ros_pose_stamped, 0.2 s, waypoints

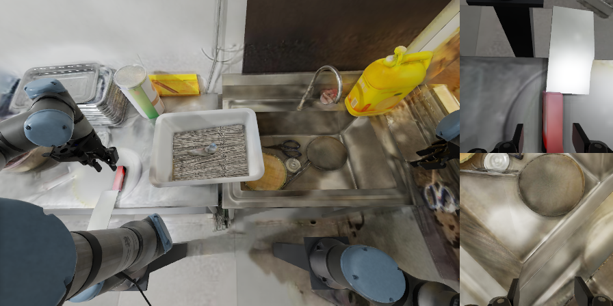R 340 -699 131, 12 12 -99, 71 -71 0, 57. L 316 449 124, -34 -1 -94, -4 100 0, 52. Camera 80 -8 757, 42 0 -91, -1 -100 -1
right_pose: {position: {x: 0.3399, y: -0.6993, z: 0.1311}, orientation: {x: -0.921, y: -0.381, z: -0.080, w: 0.032}}
right_gripper: {position: 0.0574}
left_pose: {position: {x: 0.3162, y: 0.4493, z: 0.1238}, orientation: {x: 0.022, y: -0.984, z: 0.003, w: 0.175}}
left_gripper: {position: 0.0521}

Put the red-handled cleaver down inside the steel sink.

right_pose: {position: {x: 0.3400, y: -0.6995, z: 0.1312}, orientation: {x: -0.920, y: -0.381, z: -0.080, w: 0.031}}
right_gripper: {position: 0.0576}
left_pose: {position: {x: 0.2978, y: 0.4601, z: 0.0624}, orientation: {x: 0.007, y: -0.995, z: -0.018, w: 0.101}}
left_gripper: {position: 0.0519}
